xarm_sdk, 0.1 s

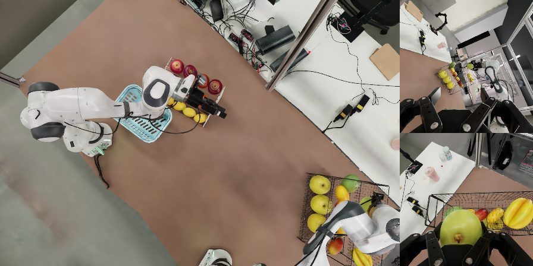R 728 -681 466, 30 -25 -92, -80 -59 -10, 79. L 539 44 563, 33 -93 -17, -31 -28 91, 89. Camera 336 -18 1563, 7 8 -99, 72 -70 0
right.set_servo_cartesian([728.1, -681.2, 465.6, -173.6, -22.4, -56.3])
right.set_gripper_position(754)
left.set_servo_cartesian([539.5, 44.1, 563.4, 100.5, -22.1, 15.8])
left.set_gripper_position(850)

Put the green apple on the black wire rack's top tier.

right.set_servo_cartesian([741.7, -692.3, 464.1, -174.4, -24.5, -55.0])
right.set_gripper_position(376)
left.set_servo_cartesian([539.8, 43.6, 564.7, 100.4, -22.0, 15.9])
